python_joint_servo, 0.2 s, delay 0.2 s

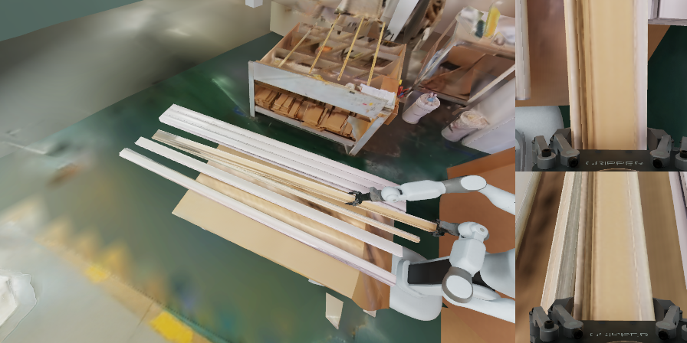R joints 16 76 -88 46 125 -25 21, 791 -136 82, 59 7 -81, 11 -99 0, 79. L joints 11 -83 62 -106 -151 -15 -73, 208 -213 76, -4 -34 -94, 8 -94 34, 74. Camera 1179 606 1304, 23 -45 -86, -88 -47 1
right.servo_j([0.288, 1.327, -1.535, 0.800, 2.179, -0.443, 0.368])
right.gripper.move(0.079)
left.servo_j([0.184, -1.456, 1.082, -1.841, -2.635, -0.256, -1.268])
left.gripper.move(0.074)

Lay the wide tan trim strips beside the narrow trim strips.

right.servo_j([0.298, 1.313, -1.529, 0.788, 2.182, -0.434, 0.378])
right.gripper.move(0.038)
left.servo_j([0.180, -1.447, 1.093, -1.826, -2.634, -0.238, -1.274])
left.gripper.move(0.033)
